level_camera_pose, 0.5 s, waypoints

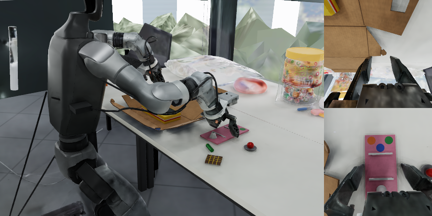R 201 463 960, 44 83 34, 61 -1 -79, 85. L -13 413 1296, 36 90 25, -58 0 82, 41. Camera 479, 0 37 93, 100 1 0
R550616490544583534561499421085 L497603574536590525442500582041

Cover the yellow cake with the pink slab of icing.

R550617490544583534561500421083 L497603574537590525442501582042
